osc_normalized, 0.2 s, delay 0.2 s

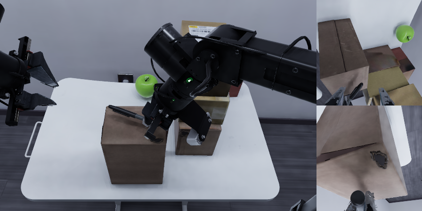R 220 -2 252, 17 41 -90, -91 42 2, 9. L 246 199 304, 32 -42 -85, 94 2 34, 34. Camera -120 -4 698, 65 -3 -76, -2 -100 2

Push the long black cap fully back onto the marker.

[0.001, 0.004, -0.033, 0.012, 0.000, 0.004, 1.00, -0.001, 0.000, 0.002, -0.002, 0.009, -0.011, 0.22]
